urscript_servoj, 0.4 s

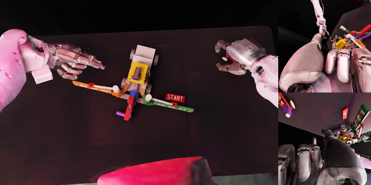R joints 120 -63 -56 95 -82 -18 -3, 497 -289 144, 23 24 -94, -97 6 -23, 37, tips -54 -65 200, -50 -111 201, -28 -75 101, -8 -76 93, 11 -84 84. L joints 111 -32 -51 59 29 54 -23, 474 120 251, -55 -84 -3, 23 -11 -97, 47, tips -52 67 197, -51 125 197, -28 79 97, -7 80 91, 12 87 82. Camera 240 24 946, 20 -2 -98, -11 -99 0
servoj([2.0933, -1.1079, -0.9745, 1.6600, -1.4316, -0.3161, -0.0555]) # right
rq_move(156) # right
set_thumb([-0.054, -0.065, 0.200]) # right
set_index([-0.050, -0.111, 0.201]) # right
set_middle([-0.028, -0.075, 0.101]) # right
set_ring([-0.008, -0.076, 0.093]) # right
set_little([0.011, -0.084, 0.084]) # right
servoj([1.9358, -0.5568, -0.8940, 1.0337, 0.5017, 0.9392, -0.4062]) # left
rq_move(133) # left
set_thumb([-0.052, 0.067, 0.197]) # left
set_index([-0.051, 0.125, 0.197]) # left
set_middle([-0.028, 0.079, 0.097]) # left
set_ring([-0.007, 0.080, 0.091]) # left
set_little([0.012, 0.087, 0.082]) # left

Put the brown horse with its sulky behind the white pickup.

servoj([2.0918, -1.1109, -0.9781, 1.6580, -1.3720, -0.2688, -0.1622]) # right
rq_move(149) # right
set_index([-0.049, -0.111, 0.200]) # right
rq_move(127) # left
set_index([-0.050, 0.124, 0.197]) # left
set_middle([-0.028, 0.079, 0.096]) # left
